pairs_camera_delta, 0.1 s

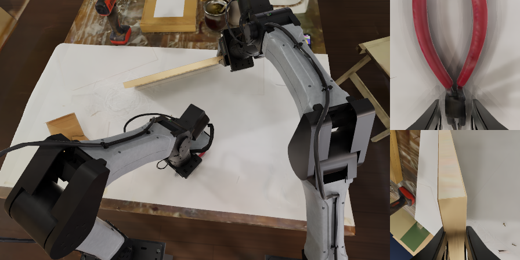R 76 -201 713, -38 0 93, 26 96 11, 17. L -34 100 744, 6 36 93, 74 61 -28, 28. Camera 721, -7 -46 -88

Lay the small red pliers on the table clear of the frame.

R: position x=+0 y=+0 z=+0 rotation rx=+0.0 ry=+0.0 rz=+0.0 grip=-4 | L: position x=-4 y=-21 z=-21 rotation rx=+2.2 ry=+1.3 rz=-0.9 grip=-1
